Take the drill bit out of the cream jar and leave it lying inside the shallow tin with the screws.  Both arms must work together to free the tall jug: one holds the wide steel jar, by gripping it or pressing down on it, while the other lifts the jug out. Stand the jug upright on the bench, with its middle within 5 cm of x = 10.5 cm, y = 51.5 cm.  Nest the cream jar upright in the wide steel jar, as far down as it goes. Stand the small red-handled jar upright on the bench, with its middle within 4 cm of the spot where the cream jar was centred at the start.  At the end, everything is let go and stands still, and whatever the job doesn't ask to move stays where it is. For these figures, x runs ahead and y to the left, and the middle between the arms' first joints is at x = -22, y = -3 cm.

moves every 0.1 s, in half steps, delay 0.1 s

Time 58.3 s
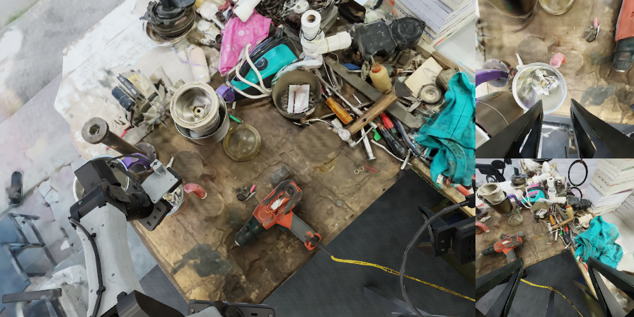C572 R563655271474563573594499535097 L420693275512597520576504435042

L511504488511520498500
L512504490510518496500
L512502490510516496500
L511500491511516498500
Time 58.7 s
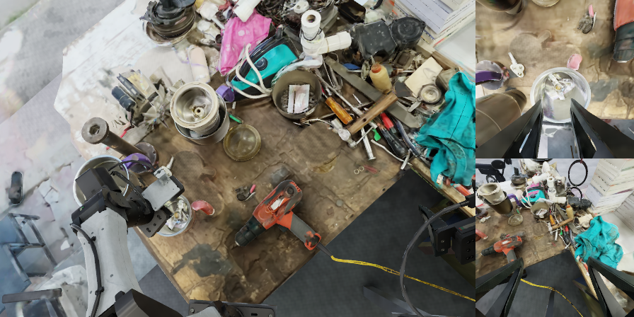C572 R563655271474563573594499535097 L420696272512597519571504430042

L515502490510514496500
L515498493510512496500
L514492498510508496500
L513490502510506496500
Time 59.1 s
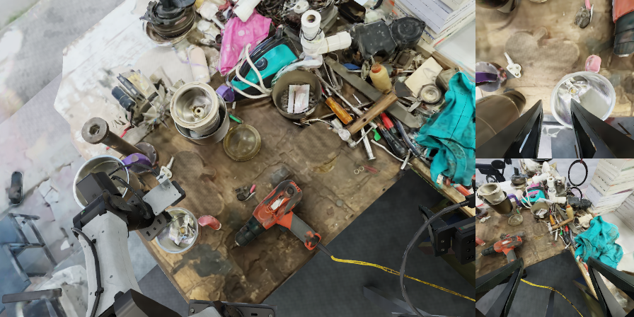C572 R563655271474563573594499535097 L420698270512598518567505426042

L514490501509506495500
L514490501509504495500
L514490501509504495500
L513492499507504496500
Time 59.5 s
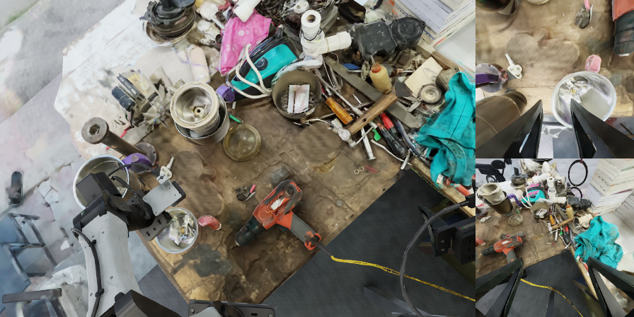C572 R563655271474563573594499535097 L420697270513597519567506426042

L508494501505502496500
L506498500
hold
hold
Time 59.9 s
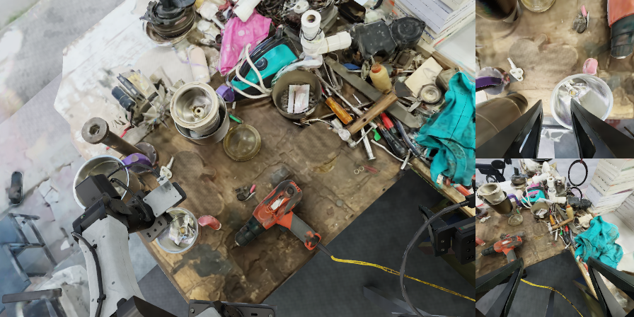C572 R563655271474563573594499535097 L421696271515596522566507425042

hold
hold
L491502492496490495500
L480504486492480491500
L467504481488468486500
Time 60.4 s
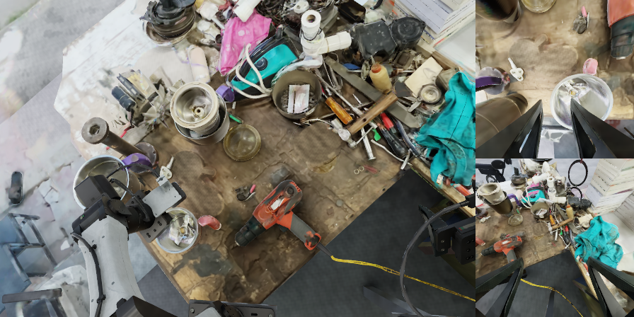C572 R563655271474563573594499535097 L420696270514596523567507426042

L463506479483460480500
L459506480480454477500
L460508479481452475500
L477506483484464479500
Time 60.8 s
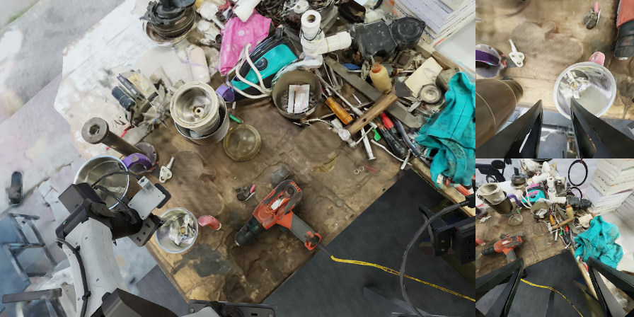C572 R563655271474563573594499535097 L412697267517596520581498442042

L494504490490478485500
L510520499491490489500
L514538507492494491500
L516552510493494492500
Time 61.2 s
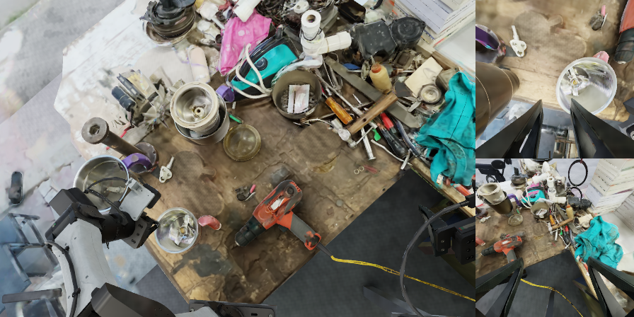C572 R563655271474563573594499535097 L411697265519596520585494448042

L516562510493494492500
L515556514496496495500
L506540516
L505534515
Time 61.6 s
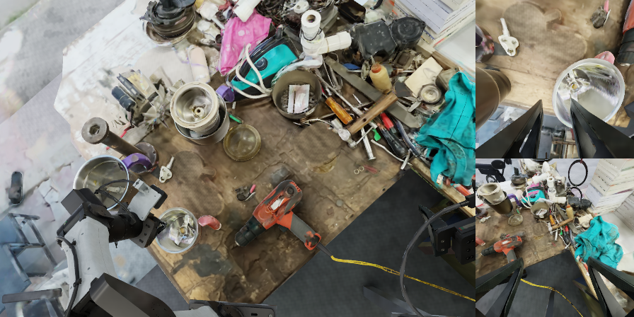C572 R563655271474563573594499535097 L413703265521596518586491449042

L505534512
L508536509
L509538508496498495500
L509536511496498495500
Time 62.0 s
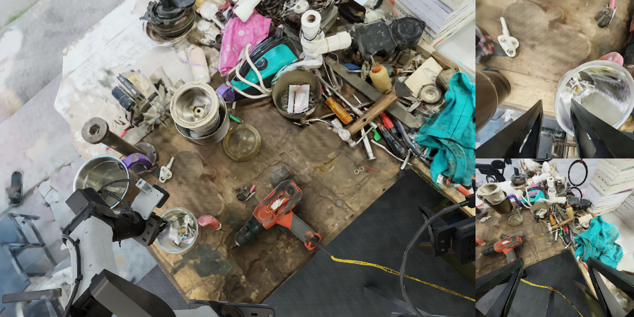C572 R563655271474563573594499535097 L413706266520596519586492449042

L509536511496498495500
L509532508496498495500
L508526506496498495500
L507520505496498495500
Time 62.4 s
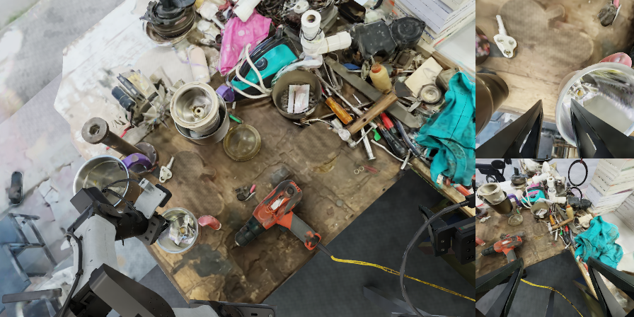C572 R563655271474563573594499535097 L413709267520596519586492449042

L507518505496498495500
L508518503496498495500
L508518503495498497500
L508516503495498497500
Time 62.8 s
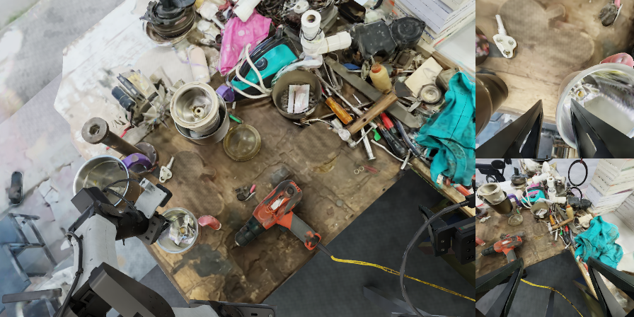C572 R563655271474563573594499535097 L414710267520596519586492449042

L506510500496498498460
L502504499499498498460
L499502498500498500480
L496500498498500501494
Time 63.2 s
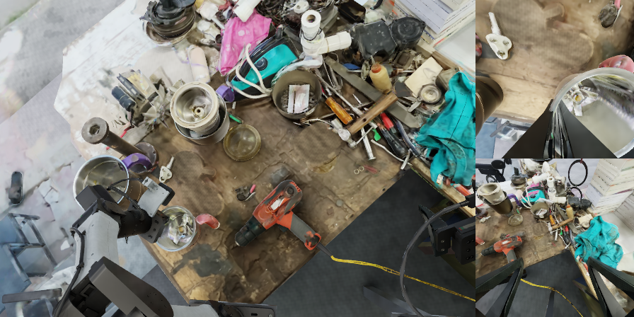C572 R563655271474563573594499535097 L415711268522596517586490450008

L499500498498500501494
L499500498498500501494
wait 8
L502472499
L506444500
L520406514
L535368528
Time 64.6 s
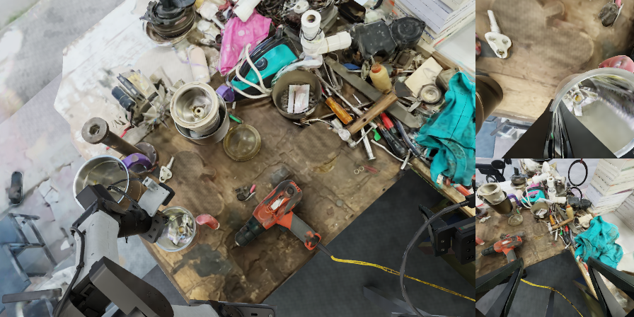C572 R563655271474563573594499535097 L415710267521597514586489450008

L562356553507498499494
L584364563506496498494
L597404556502494493493
L594436548501494492494
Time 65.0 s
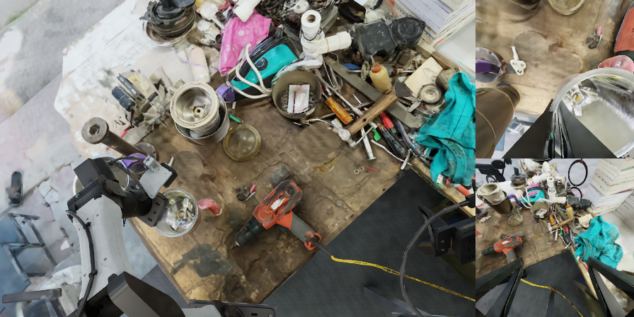C572 R563655271474563573594499535097 L422695278518597517585494447008

L582452545502490493494
L575456549505490496493
L570456559507490499494
L568458566509492498493
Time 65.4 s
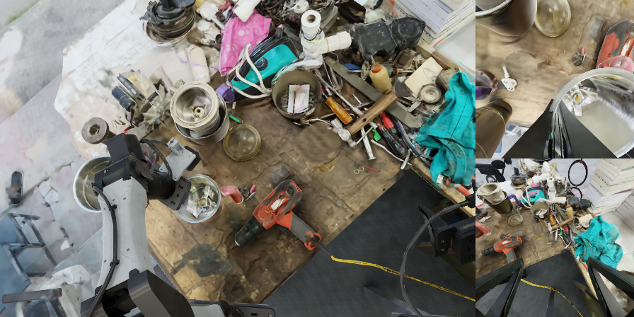C572 R563655271474563573594499535097 L437692286519597513585490447008

L566464570509492498493
L564470574509492498493
L566476575509492498494
L567474577510492499494
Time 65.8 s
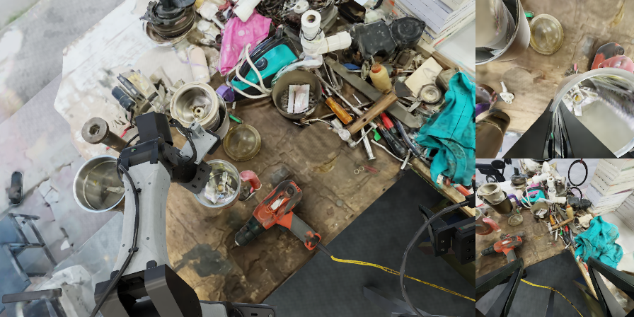C572 R563655271474563573594499535097 L447691293518597513585491448008

L565472581513492499493
L567470583514492498494
L566472585514492498494
L568474584513494497493
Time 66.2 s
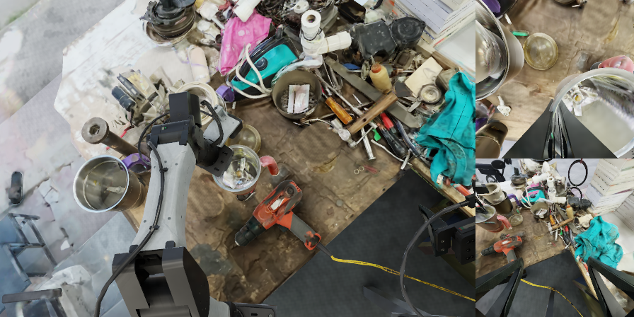C572 R563655271474563573594499535097 L460692303516598512585492448008

L568476584513494497493
L563496575513494497493
L558514566513494497493
L551528559512496495494
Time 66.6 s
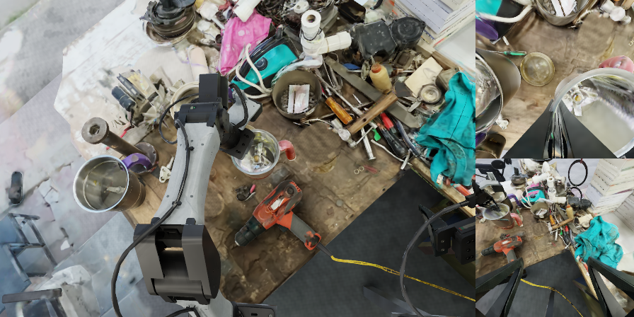C572 R563655271474563573594499535097 L469694311515598513586493449008

L536534551513496497493
L522528544515496495494
L512520538517498496494
L508520527515498495493
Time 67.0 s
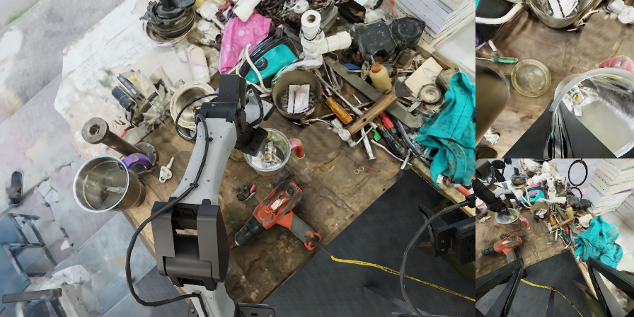C572 R563655271474563573594499535097 L474704315514598513587494450008

L508512525512500495493
L510510523512500495494
L510504523512500495494
L510504521510500494494
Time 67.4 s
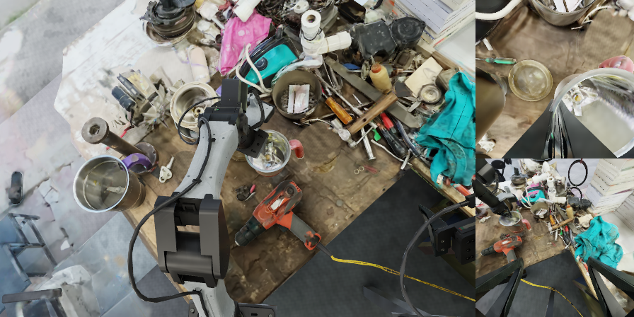C572 R563655271474563573594499535097 L473708315514598514587494451008

L510504521510502494493
L510506521510502494493
L510506521510502494493
L510504521510502494494
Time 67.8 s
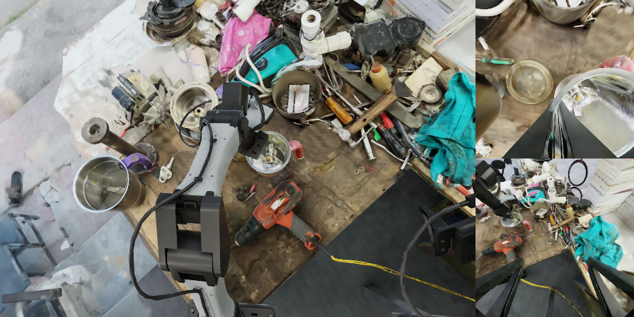C572 R563655271474563573594499535097 L473710315514598514587495451008

L511504519509502495493
L510504518509502495493
L510502518509502495493
L509502516509502495494
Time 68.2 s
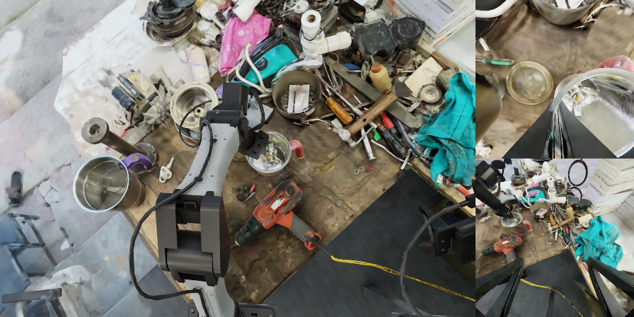C572 R563655271474563573594499535097 L473710315514598515587495451008

L509502516509502495493
L510502518509502495493
L507502515507502496493
L506502513505502496494
L506502510
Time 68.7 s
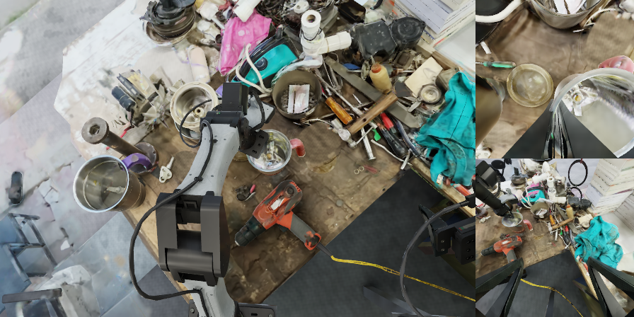C572 R563655271474563573594499535097 L474710316515597517587495451008

L504502507
L503502503
hold
hold
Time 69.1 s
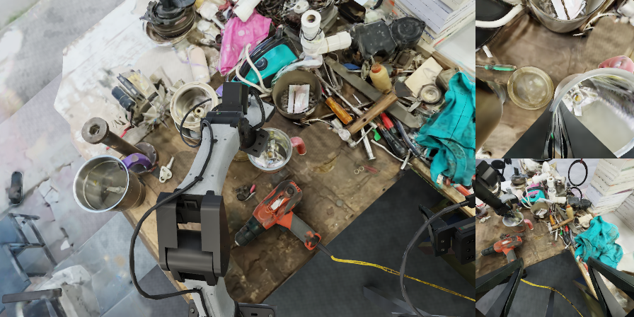C572 R563655271474563573594499535097 L474711317516597518587495450008

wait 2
L500500500500500500527
L500500500500500500527
L499500498500500500521
L500494497
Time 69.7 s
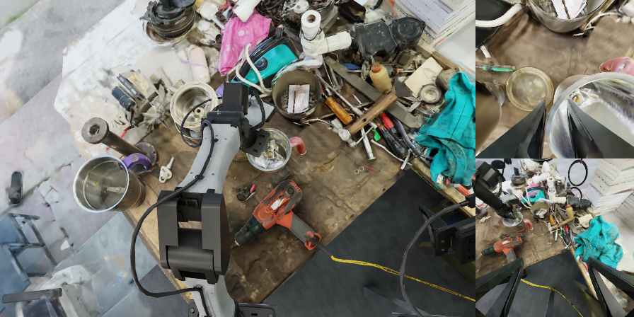C572 R563655271474563573594499535097 L475712318517597518587494450033

L500492497
L500492497
L496468493
L492444488
L485408476500500500540
L479372470503500500540
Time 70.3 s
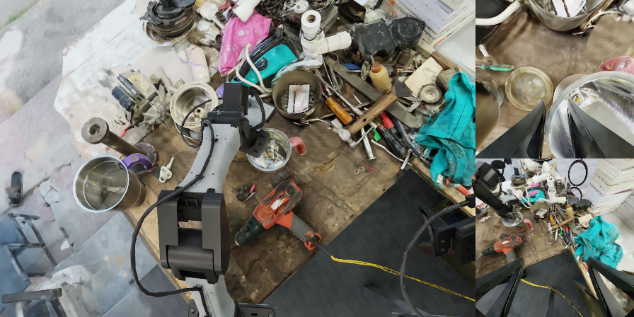C572 R563655271474563573594499535097 L474711317517597517587494450042

L476346463506500500540
L468342454506500500527
L463354439503500500518
L462366429497502500505
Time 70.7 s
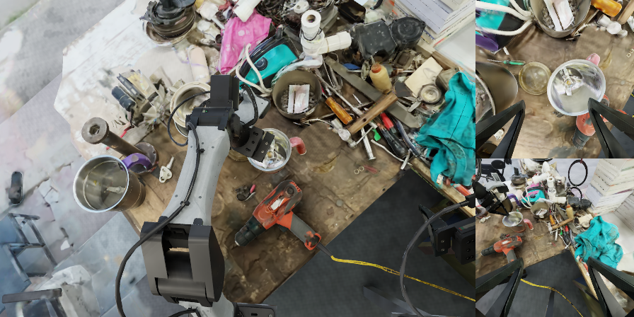C572 R563655271474563573594499535097 L471690312517596520587495451097

L471404443
L484438461
L492466473
L494476481
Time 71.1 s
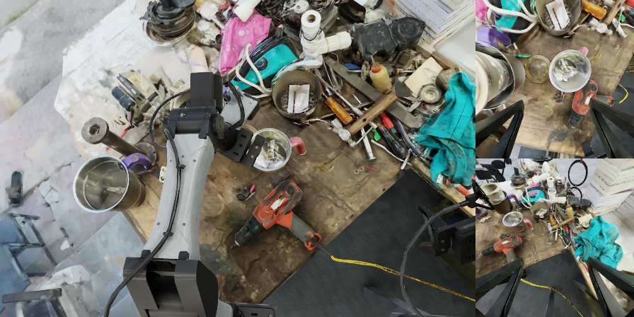C572 R563655271474563573594499535097 L469681307517597519587494451097

L494474487
L494474490
L493474492
L495476497
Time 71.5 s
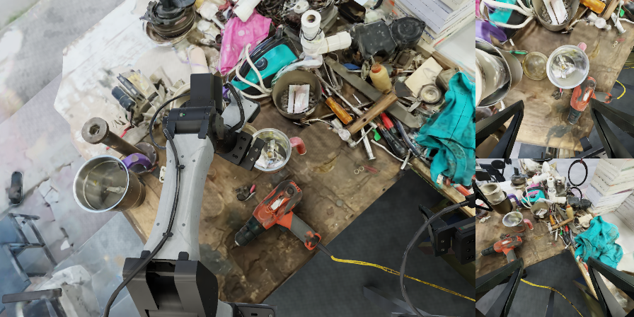C572 R563655271474563573594499535097 L468681305517597516586493450097

L497482500
L498492501
hold
L500504500
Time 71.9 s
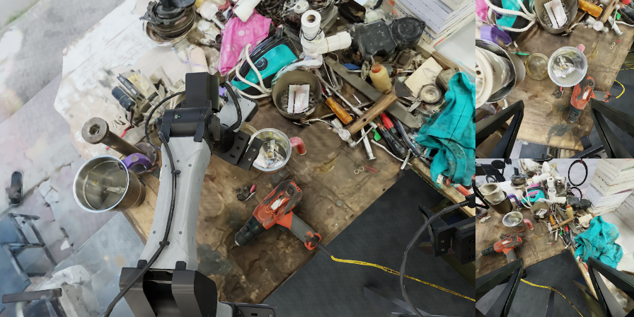C572 R563655271474563573594499535097 L468678305517597519586494450097

hold
hold
hold
hold
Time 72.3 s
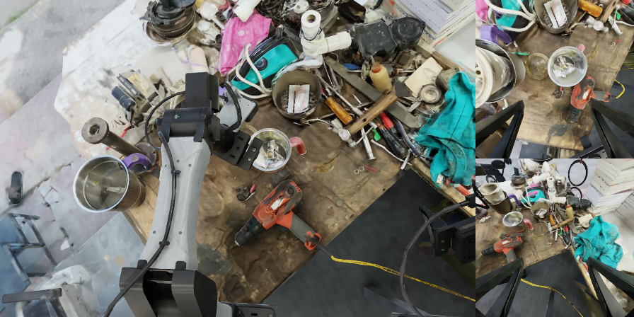C572 R563655271474563573594499535097 L468678305517597518586494450097

hold
hold
hold
hold
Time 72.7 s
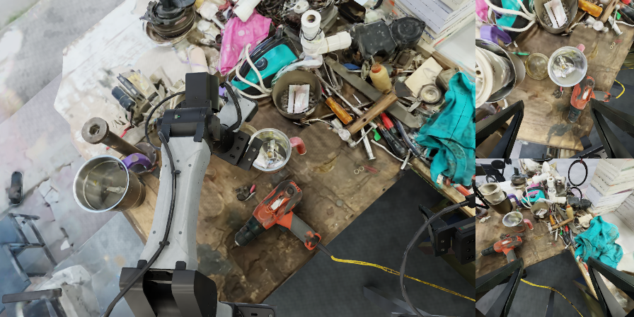C572 R563655271474563573594499535097 L468678305517597518586494450097

hold
hold
hold
hold
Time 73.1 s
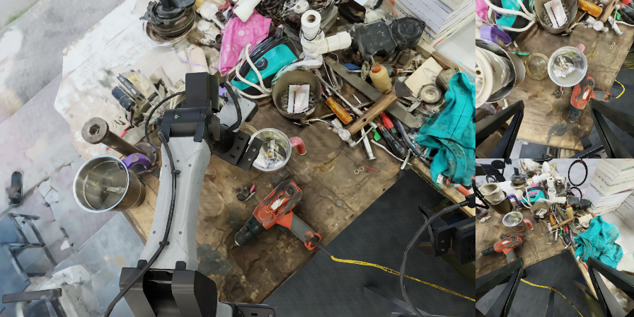C572 R563655271474563573594499535097 L468678305517597519586494450097

hold
hold
hold
hold
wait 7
done
